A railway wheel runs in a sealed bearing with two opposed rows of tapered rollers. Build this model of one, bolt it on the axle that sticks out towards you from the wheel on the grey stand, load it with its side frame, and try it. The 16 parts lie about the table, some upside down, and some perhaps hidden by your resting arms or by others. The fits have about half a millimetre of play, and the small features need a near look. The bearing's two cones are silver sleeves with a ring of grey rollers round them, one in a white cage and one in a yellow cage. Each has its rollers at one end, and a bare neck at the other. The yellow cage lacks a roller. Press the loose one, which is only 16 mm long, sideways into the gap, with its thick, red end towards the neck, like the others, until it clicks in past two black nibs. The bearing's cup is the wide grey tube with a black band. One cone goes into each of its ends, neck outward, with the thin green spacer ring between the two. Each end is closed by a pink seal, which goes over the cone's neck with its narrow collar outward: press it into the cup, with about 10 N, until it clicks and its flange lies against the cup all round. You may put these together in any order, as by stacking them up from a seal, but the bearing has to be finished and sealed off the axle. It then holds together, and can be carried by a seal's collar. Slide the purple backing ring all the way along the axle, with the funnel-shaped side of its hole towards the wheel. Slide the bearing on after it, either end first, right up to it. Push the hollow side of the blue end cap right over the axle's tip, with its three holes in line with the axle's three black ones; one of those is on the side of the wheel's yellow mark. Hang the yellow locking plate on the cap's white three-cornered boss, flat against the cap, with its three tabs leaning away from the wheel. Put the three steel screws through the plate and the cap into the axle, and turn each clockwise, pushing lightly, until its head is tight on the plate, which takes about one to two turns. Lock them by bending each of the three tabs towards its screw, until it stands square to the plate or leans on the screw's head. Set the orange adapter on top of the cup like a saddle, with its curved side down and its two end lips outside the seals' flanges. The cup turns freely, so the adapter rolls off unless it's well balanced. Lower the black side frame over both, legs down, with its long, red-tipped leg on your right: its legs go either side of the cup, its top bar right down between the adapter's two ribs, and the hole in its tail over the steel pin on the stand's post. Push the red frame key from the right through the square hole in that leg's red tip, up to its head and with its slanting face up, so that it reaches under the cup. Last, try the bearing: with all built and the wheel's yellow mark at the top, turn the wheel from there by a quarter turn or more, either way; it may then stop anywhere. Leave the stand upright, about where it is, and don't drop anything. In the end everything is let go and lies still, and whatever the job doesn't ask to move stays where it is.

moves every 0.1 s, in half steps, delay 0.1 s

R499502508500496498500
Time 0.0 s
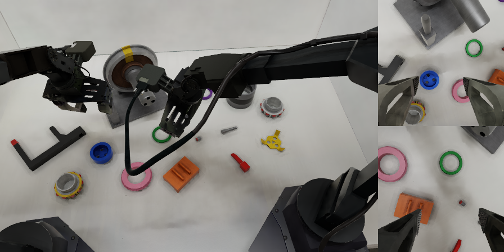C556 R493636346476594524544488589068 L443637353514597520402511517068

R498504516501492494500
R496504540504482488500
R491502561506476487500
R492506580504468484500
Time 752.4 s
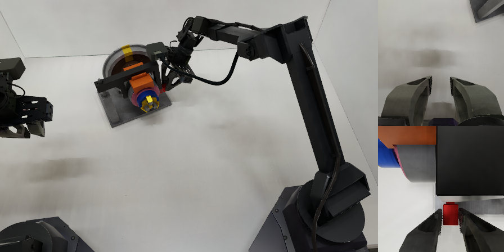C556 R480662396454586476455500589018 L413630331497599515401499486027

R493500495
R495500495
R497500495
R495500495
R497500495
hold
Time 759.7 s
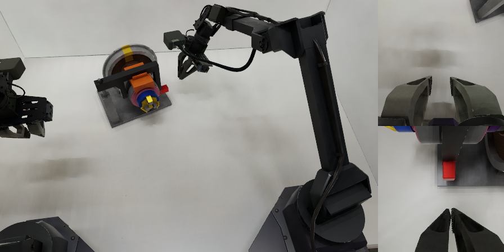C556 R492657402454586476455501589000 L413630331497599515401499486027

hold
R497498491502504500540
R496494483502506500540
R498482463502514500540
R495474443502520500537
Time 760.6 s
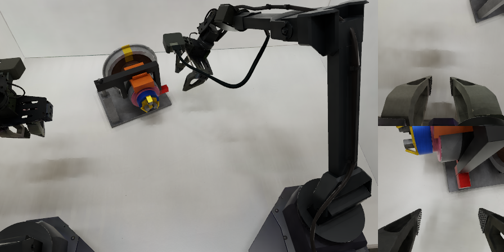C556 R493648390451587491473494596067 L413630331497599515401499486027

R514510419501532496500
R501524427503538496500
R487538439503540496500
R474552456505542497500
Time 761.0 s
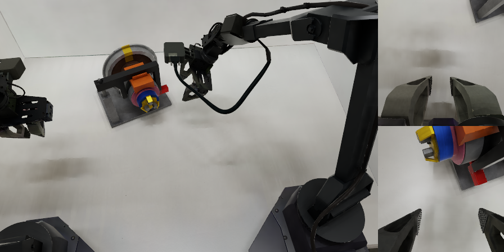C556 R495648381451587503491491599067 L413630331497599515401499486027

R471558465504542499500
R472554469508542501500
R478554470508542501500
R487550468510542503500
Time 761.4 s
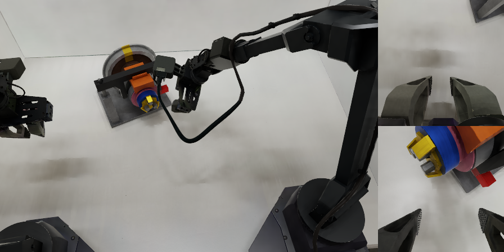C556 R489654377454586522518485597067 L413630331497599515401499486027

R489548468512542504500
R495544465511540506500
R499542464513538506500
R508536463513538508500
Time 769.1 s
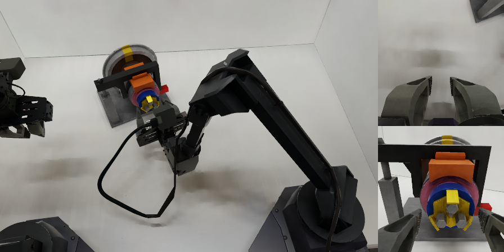C556 R472651372454499589589501546067 L413630331497599515401499486027

R497500510
R494500511
R492498511
R495500509
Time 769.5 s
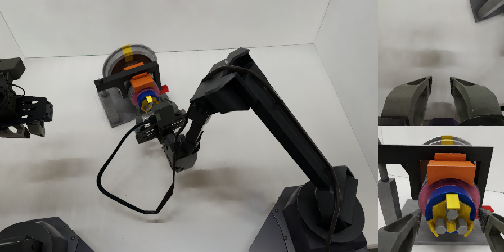C556 R471651374454499589589501546067 L413630331497599515401499486027

R495500507
R497502504
hold
hold
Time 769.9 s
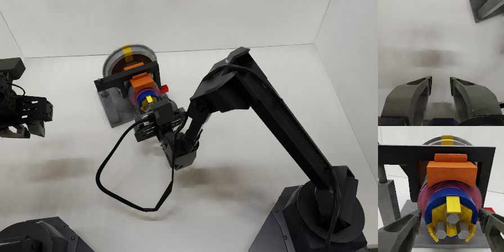C556 R470651375454499589589501546067 L413630331497599515401499486027

hold
R498498500502500500460
R500500500502500500460
R500498500500500500460
R498498500500500500460
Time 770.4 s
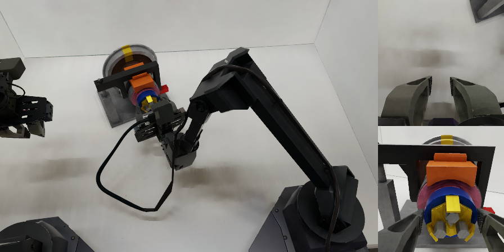C556 R470652375454499589589501546062 L413630331497599515401499486027

R500500500500500500460
hold
R498498500500500498490
hold
hold
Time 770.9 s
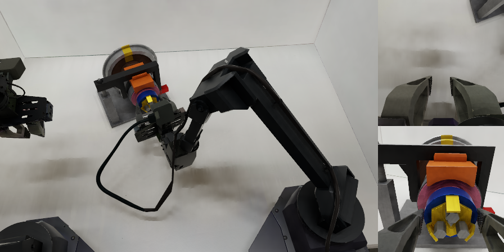C556 R470652375454499589589500546062 L413630331497599515401499486027

hold
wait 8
R500498500514500474490
R500498500528502446490
R500498500535502432490
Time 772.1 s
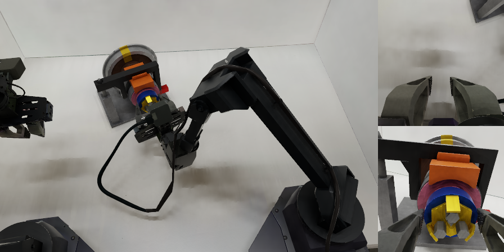C556 R470651375454499589588487545062 L413630331497599515401499486027

R500498500535502430490
R500498500535502432490
R500500500535502432490
R500498500537502431490
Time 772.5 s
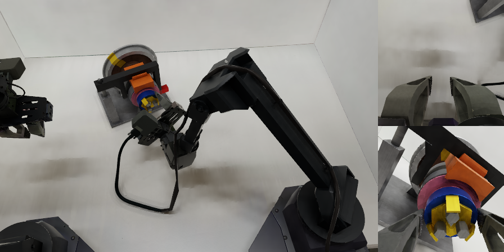C556 R470651375454499589567435535062 L413630331497599515401499486027

R502498500537502431490
R500498500537502433490
R500498500535502432490
R500498500537502433490
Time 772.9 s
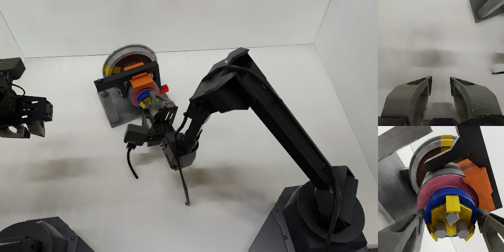C556 R470651375454500589529405515062 L413630331497599515401499486027

R500500500537502433490
R498498500537502433490
R500500500537502431490
R500500500537502433490
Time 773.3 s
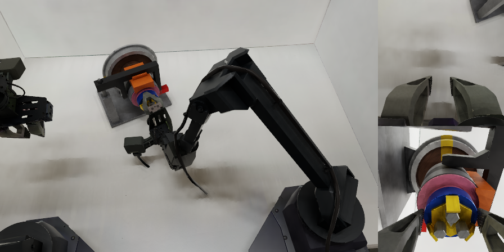C556 R470651375454500589483402491062 L413630331497599515401499486027

R500498500537502433490
R500500500522502459490
R500500500508500485490
hold
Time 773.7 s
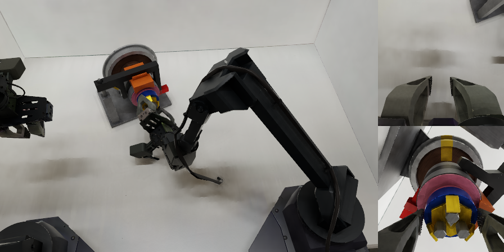C556 R470651375454501589455413477062 L413630331497599515401499486027

hold
hold
hold
R498498500502500502514
R498500500502500500507
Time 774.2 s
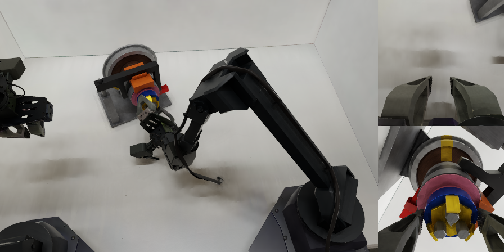C556 R470651375454501589455414477062 L413630331497599515401499486027

R498500500502500500506
R504502501
R504504499
R500504498
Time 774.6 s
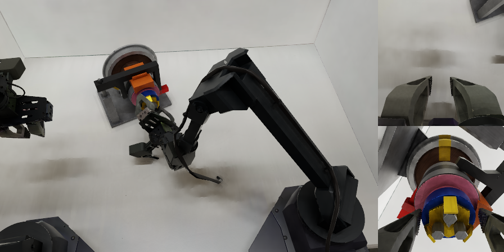C556 R470650375454499589455414476067 L413630331497599515401499486027

R505504493
R508502487
R517504470
R521506453
R526504437
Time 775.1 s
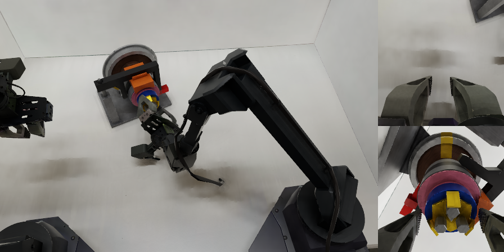C556 R472651373455499589455414476067 L413630331497599515401499486027

R526500435
R522498447
R520494459498500502500
R520494465
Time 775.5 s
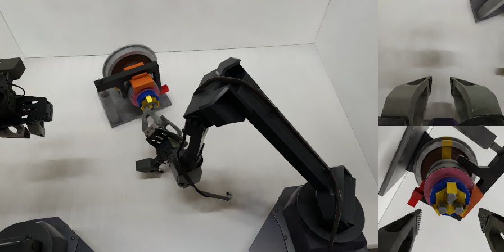C556 R475652364454500589454414476067 L413630331497599515401499486027

R517492468
R514490472
R512490475
R511492479
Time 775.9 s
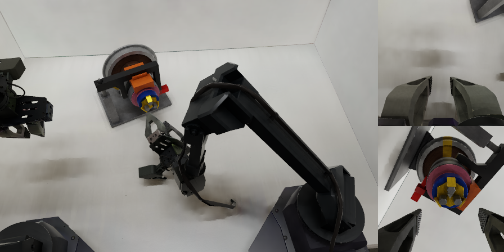C556 R478652359454500589454414476067 L413630331497599515401499486027

R511490479
R511492479
R511492481
R506492485
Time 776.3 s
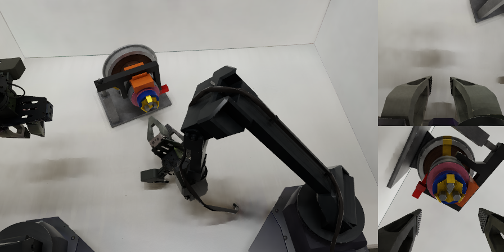C556 R479652357454500589454414476067 L413630331497599515401499486027

R505492491
R503492494
R503492496
R503492496
R503492496
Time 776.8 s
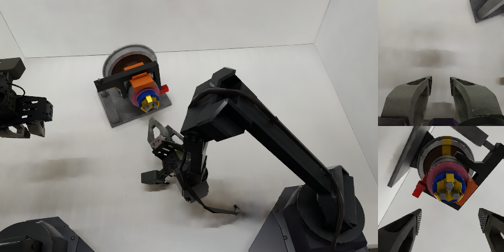C556 R480652356454500589454414476067 L413630331497599515401499486027

R503494494
R503498496
hold
hold
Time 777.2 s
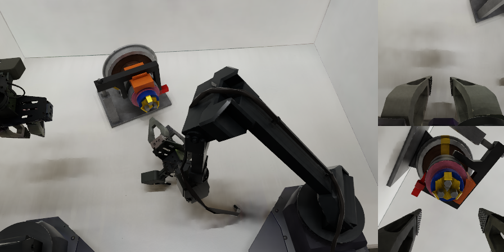C556 R480651355454500589455414477067 L413630331497599515401499486027

hold
R500498500477498543500
R500498500456496586500
R498500500445496607500
R500502502443496611500
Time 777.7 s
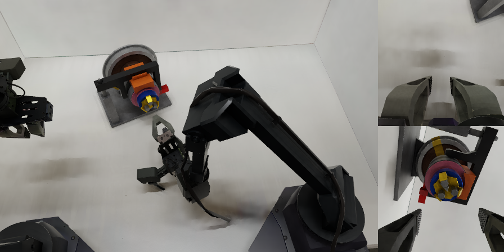C556 R480651355454499589498400498067 L413630331497599515401499486027

R500500502443496611500
R502500502443498611500
R502500502443498611500
R502502502442498613500
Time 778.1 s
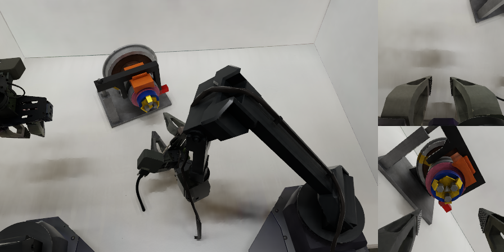C556 R480651355453499588558424529067 L413630331497599515401499486027

R502504502443498611500
R502504502443498611500
R502504502465498568500
R502502502486500524500
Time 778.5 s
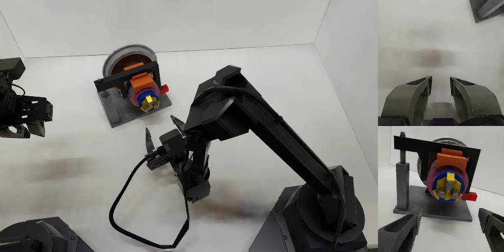C556 R480651355454499589589493546067 L413630331497599515401499486027

R503504505
R504504503
R504504503
R503504505
R501502504
hold
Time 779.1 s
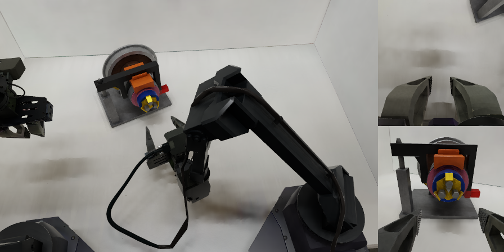C556 R480651355454499589589500546067 L413630331497599515401499486027

hold
hold
hold
hold
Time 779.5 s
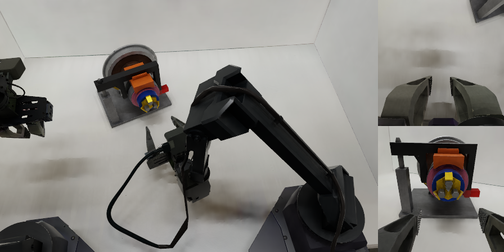C556 R480651355454499589589500546067 L413630331497599515401499486027

hold
hold
hold
hold
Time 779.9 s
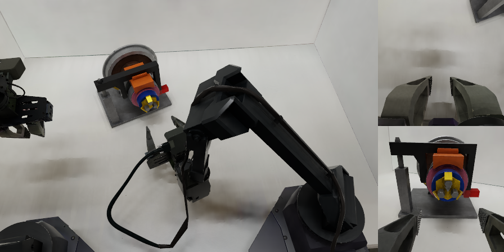C556 R480651355454499589589500546067 L413630331497599515401499486027

hold
hold
hold
hold
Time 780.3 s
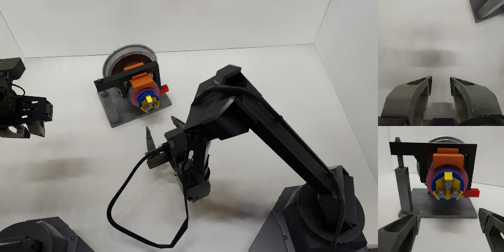C556 R480651355454499589589500546067 L413630331497599515401499486027

done
